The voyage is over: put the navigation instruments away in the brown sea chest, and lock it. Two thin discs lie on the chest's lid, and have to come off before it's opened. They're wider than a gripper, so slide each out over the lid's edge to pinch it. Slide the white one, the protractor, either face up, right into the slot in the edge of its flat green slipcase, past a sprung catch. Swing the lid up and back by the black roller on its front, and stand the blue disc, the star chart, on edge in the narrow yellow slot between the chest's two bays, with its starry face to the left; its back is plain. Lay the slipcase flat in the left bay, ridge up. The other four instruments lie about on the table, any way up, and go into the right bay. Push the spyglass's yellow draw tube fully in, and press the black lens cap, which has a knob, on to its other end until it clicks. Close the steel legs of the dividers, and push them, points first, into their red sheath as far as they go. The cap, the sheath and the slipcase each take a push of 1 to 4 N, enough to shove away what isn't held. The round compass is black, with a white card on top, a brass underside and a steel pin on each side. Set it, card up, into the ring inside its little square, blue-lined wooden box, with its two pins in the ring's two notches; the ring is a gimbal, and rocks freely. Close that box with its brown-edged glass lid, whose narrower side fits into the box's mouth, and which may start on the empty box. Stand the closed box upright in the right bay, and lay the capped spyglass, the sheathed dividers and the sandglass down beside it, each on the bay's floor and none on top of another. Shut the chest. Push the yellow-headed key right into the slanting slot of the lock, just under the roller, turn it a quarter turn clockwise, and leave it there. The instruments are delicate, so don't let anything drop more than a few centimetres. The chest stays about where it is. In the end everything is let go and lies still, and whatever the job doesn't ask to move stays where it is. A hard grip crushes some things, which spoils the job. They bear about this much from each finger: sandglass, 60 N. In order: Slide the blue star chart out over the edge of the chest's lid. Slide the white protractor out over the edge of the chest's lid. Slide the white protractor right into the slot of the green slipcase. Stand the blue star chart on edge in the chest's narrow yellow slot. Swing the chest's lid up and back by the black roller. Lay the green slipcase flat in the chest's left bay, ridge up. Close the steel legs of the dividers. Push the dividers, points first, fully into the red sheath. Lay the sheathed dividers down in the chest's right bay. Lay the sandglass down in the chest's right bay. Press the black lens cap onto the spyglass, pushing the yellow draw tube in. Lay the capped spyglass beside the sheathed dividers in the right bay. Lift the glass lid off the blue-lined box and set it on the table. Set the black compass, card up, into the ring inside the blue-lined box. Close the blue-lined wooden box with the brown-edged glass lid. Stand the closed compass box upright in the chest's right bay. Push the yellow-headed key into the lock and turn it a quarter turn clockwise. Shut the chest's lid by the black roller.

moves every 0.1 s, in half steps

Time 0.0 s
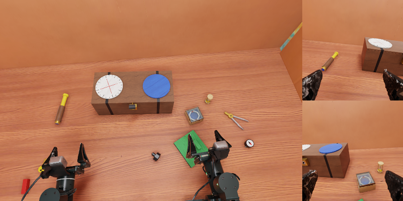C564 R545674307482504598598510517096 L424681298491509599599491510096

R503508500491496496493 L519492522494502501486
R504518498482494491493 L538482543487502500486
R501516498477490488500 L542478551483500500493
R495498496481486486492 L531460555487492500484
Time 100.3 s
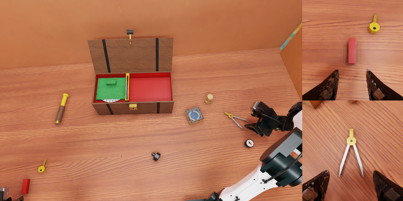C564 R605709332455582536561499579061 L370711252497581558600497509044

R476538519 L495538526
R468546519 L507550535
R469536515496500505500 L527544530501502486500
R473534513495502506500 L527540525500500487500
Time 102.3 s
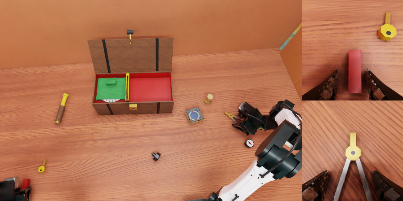C564 R598722337454582535561500579061 L368724261496581558600499509044

L504504498
hold
hold
hold
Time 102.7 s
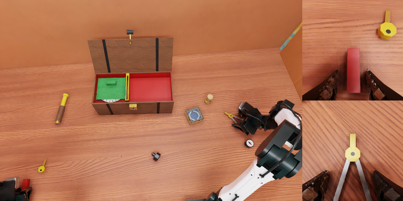C564 R597722337454581536561500579061 L369725261496582557600498509044

hold
R500498500500500500460 L500500500500500500460
R500500500500500500460 L500500500500500500460
R500500500500500500460 L500500500500500500480
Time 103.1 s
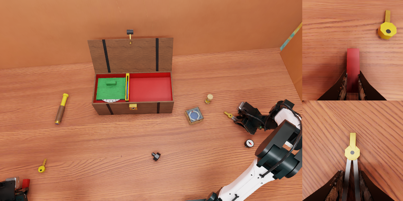C564 R597722337454581536561500579017 L369725261496582557600498509016

R501500498500500500478 L500500500500500500485
R501500498498500499489 L500500500500500500485
R501500498498500499489 L500500500500500500485
R501500498500500500489
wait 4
R500500500500500500529
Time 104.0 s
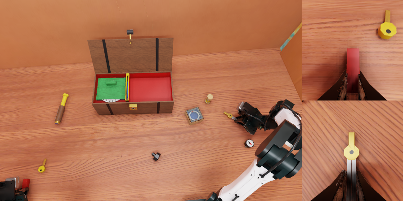C564 R597722338454581536561500579016 L369725261496582557600498509016

R499500502500500500529
R499498502500500500520
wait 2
R499496502
R490496510
R480496517
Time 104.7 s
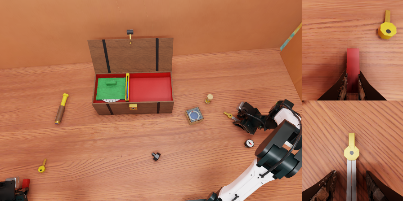C564 R597722338454581536561500580040 L369725261496582557600498509016

R473496520
R475496517
R482496511
R486494509
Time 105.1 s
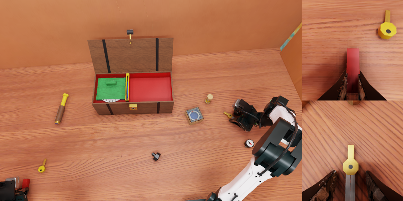C564 R593722341454581535560500580040 L369725261496582557600498509016

R483494510
R483494510
R485494506
R490496503
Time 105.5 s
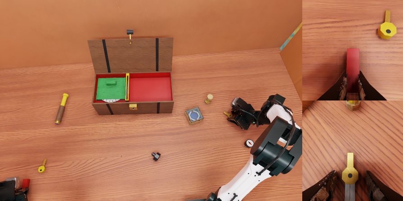C564 R591722343453581536561500580040 L369725261496582557600498509016

R496498499
hold
R498498499
R497498498
R497498498
R498498496
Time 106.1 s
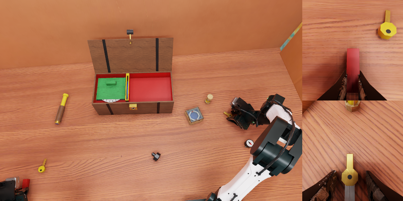C564 R591722343453581536561500579040 L369725261496582557600498509016

R498498496
hold
hold
R503498500
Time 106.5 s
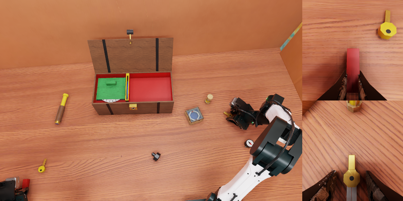C564 R590722343453581536561500579040 L369725261496582557600498509016

R503498500
R503498500
R503498500
R503498500
R503498500
R504498501
R504498501
R504498501
R504498501
R504498501
R504498501
R504498501
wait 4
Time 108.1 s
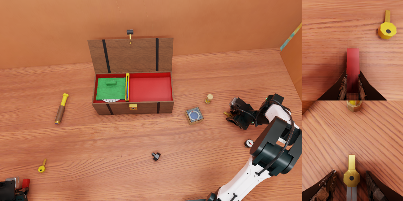C564 R590722343454581535561500579040 L369725261496582557600498509016

R500498503501498498460
R500498503501498498460
R500498503501500498479
R500498503503500500480
R500498503500500500480
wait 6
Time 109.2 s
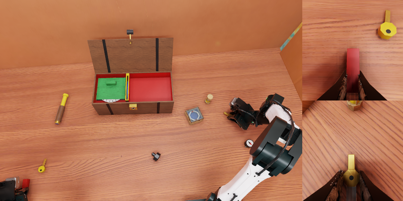C564 R591722343454582535561500579021 L369725261496582557600498509016

hold
hold
hold
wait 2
R500470503504500501490 L497462500500500503490
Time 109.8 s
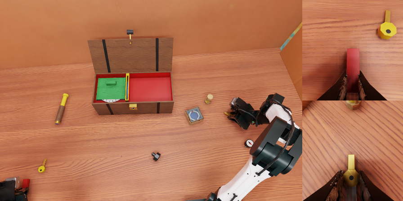C564 R591722343455582535561500579021 L369725261496582557600498509016

R502440504 L493426500501500506490
R484414505507504500490 L484392501502500511490
R467398511512506501490 L465376504502500521490
R442408504507512508490 L487400510504502515490
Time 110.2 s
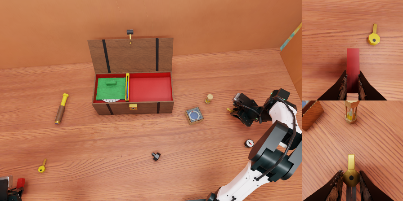C564 R590710344457582539562495578021 L370711261497582557600497509016

R418434494500514517490 L514430515504502505490
R405456484492516524490 L532448521505504496490
R425474484492514524490 L520458517506502499490
R427470488495516524490 L523458519507502498490
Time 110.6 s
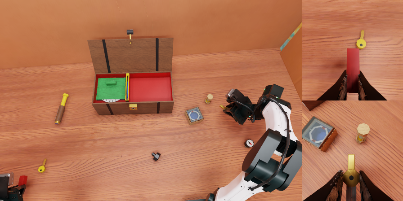C564 R579701343455580540566500575021 L377706263502582557600493507016

R421466489495518524490 L533456522509502494490
R406460485494518525490 L544452528510504493490
R423466490495514524490 L529460524510502497490
R425468487494516525490 L532462524509502494490
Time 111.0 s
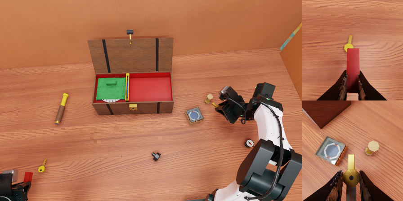C564 R569696342453578542570504571021 L383702265507581558599488505016

R421474486494518525490 L544464525510502490490
R406470482493518527490 L553460529511502488490
R425472484492516524490 L539466524510500493490
R426474482489516524490 L542468524510500490490
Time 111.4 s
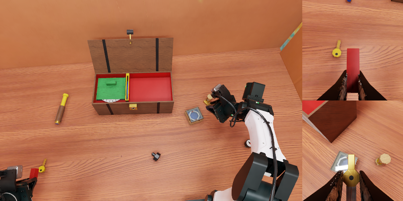C564 R557689342451574546575509565021 L391697269513580559598482502016

R423478483488518526490 L552470524509502484490
R408476479488518526490 L561466528510502483490
R429480482489516524490 L546472522510500487490
R432482482488518523490 L546470522510500487490
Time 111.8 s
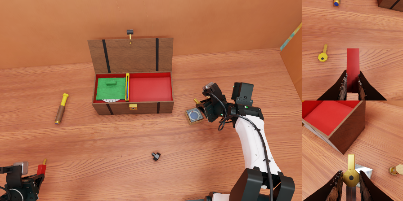C564 R546684341448570548578515561021 L398694271520578560597476500016

R429486482486520522490 L552470524509502484490
R414482478485520524490 L563466527509502482490
R437488481486518519490 L547472520508500486490
R442490481486520519490 L549472521509498484490
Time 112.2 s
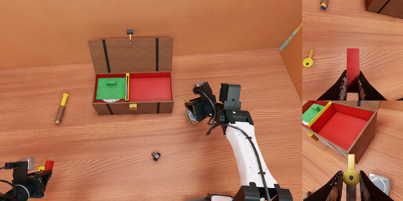C564 R534678340445566551580524555021 L407690275527575560595469497016

R438494483486522519490 L555472523509500482490
R423490480484522521490 L565466526508500479490
R443494483485518516490 L550472520509498482490
R446496485485520516490 L550472520507498480490
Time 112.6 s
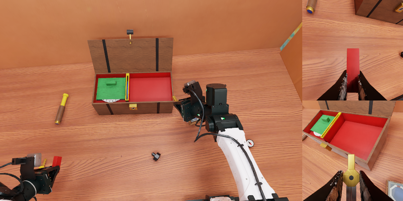C564 R522674338443562554581532550021 L415686278533572561593463494016

R441496489485522516490 L557470520507500478490
R428492484485524516490 L565466523508500476490
R448498486486522515490 L550472517507498480490
R451498489486524515490 L550472517506496479490
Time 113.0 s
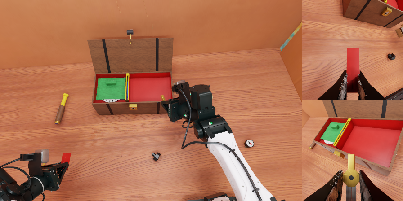C564 R511670337441559555581539545021 L424683280540568561589456491016

R446498492486524515490 L553470522506498479490
R431494489488524516490 L563466522505500476490
R450494493490522513490 L548472516504498478490
R453490500490524513490 L549474514503496475490
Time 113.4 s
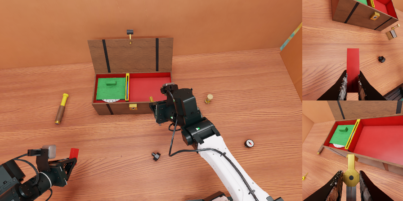C564 R500668334440557556580546538021 L432680283546564562586451487016

R446484502492526514490 L554472518503498475490
R428474504494526518490 L566466519502500474490
R446482509495524514490 L549474511498498476490
R449490512493526512490 L547478510496496475490
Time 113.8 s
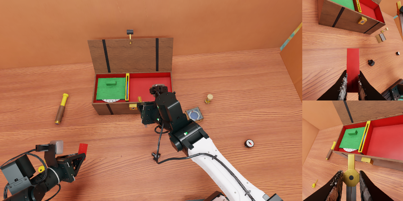C564 R488664332441554560579554529021 L442675287553557563581444483016

R442490511492526514490 L549476514498496476490
R426484510492526517490 L558472516498498476490
R444488511495522514490 L541482508494494481490
R446492512495524514490 L536486509492492481490
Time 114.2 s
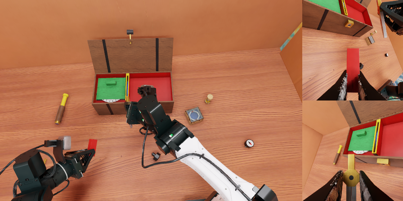C564 R477661331442552563577560522021 L451671289560550562575437479016

R439492512495526514490 L535486513495494484490
R426490510495526516490 L536484515496496485490
R443494510495524514490 L526490509494494488490
R457498508496522512490 L515494506494492491490
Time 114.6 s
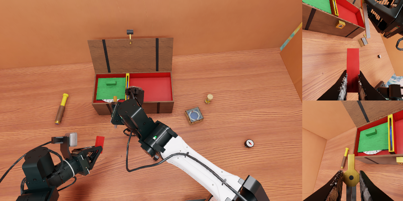C564 R466659330443549566574566515021 L457668291564546561570431479016

R465500507498520509490 L507496508498492493490
R464502501497518508490 L504496505498494496490
R469504502498516506490 L502496504
R476504505499514504490 L502494504
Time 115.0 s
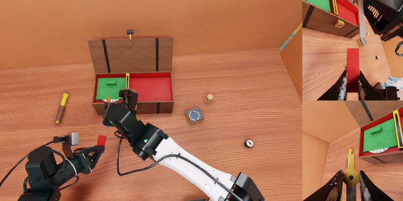C564 R460658329445548568572569510021 L459668291565546561568429481016

R488508503499512502490 L499492504
R491510498499510502490 L496492505
R494512495500508500490 L496492505
R494512491500506500490 L496492505
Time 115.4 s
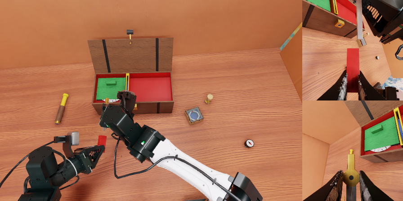C564 R459658328446548569571570508021 L459668291565546561568429482016

R496514489501506498490 L498492503
R499514492501506498490 L498492503
R502516497501506498490 L499492502
R506516502500506497490 L499492502
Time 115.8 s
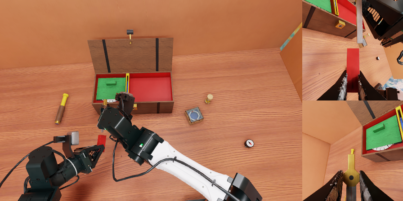C564 R458657326445547570571570508022 L459668292564546562568429482016

R507518500500506497490 L500494500
R507518500500506497490 L500494500
R506520499 L500494500
R506516499 L500496500
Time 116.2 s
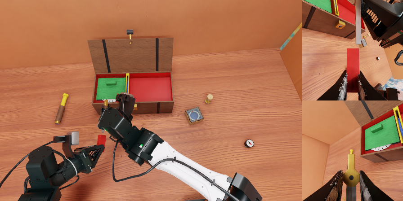C564 R458658326447547570571570507022 L459668292564546562569429482016

R503512500 L500496500
R502506501 L500496500
L500496500
L500496500
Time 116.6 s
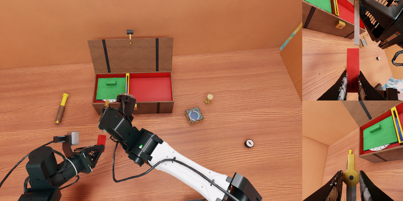C564 R459659326448547571572569506022 L459668292564546562569429482016

L500496500
hold
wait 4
R498506499497500500490
R497510498496502502490
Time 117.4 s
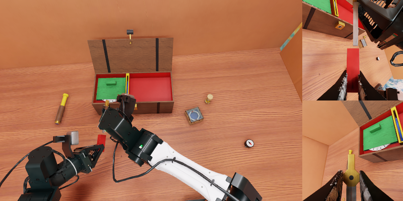C564 R459659326448547571572570506022 L459667292564546562569430482016

R497510498
R498508499
R500506500
R500506503
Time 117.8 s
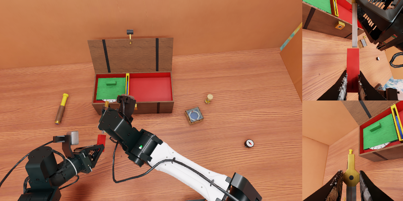C564 R458660326448547571571570505022 L459667292564546562569430482016

R500506503
R499506502
R499506502
R499506502
R499504502
R500504500
R502502501
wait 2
R496500495 L499500502
R493500490500498500490 L496500502501498498490
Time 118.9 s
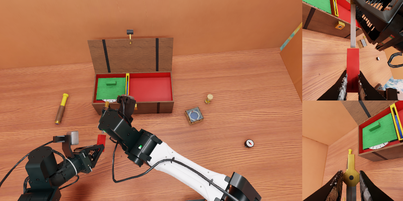C564 R458661326448548571571570505022 L459667292564546562569430482016

R490500487 L496500502
R488500486500496500490 L495500504
R490500487 L495502504
R491500488 L496502502
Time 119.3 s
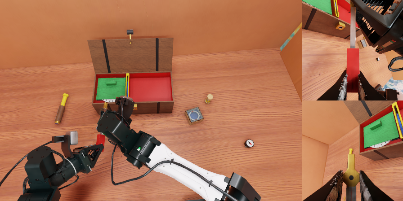C564 R457660324448547571571570506022 L458667292563546563568429483016

R492500491
R495500496
R495500496
R495500496
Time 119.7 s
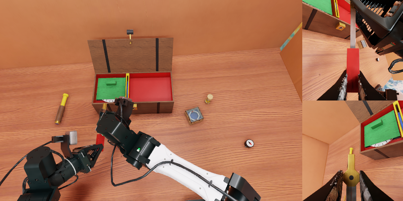C564 R457660324447547571571570506022 L458667292563545563568429483016

R495500496
R497500498
hold
hold
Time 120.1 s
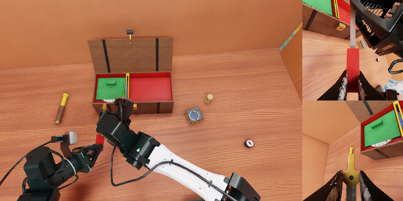C564 R457660324447547570571570506022 L458667293563545563568429482016

hold
hold
hold
hold
hold
